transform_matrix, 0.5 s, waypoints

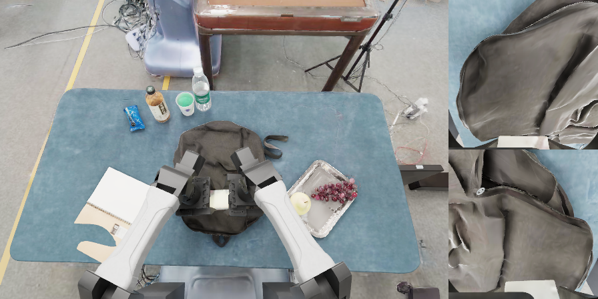R 351 -15 133, -3 19 -98, -100 -2 3, 74. L 348 22 134, -1 -20 -98, 100 1 -1, 55. Camera 200 -17 885, 39 1 -92, -1 -100 -1
right matrix: 0.013 -0.999 -0.032 0.351 -0.981 -0.019 0.195 -0.015 -0.195 0.028 -0.980 0.133; gripper: 0.074
left matrix: -0.016 1.000 -0.009 0.348 0.980 0.014 -0.198 0.022 -0.197 -0.012 -0.980 0.134; gripper: 0.055

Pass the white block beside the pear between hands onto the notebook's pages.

right matrix: 0.013 -1.000 -0.025 0.353 -0.981 -0.018 0.194 -0.084 -0.195 0.022 -0.981 0.161
left matrix: -0.021 1.000 -0.006 0.366 0.980 0.019 -0.198 0.162 -0.198 -0.010 -0.980 0.136; gripper: 0.040
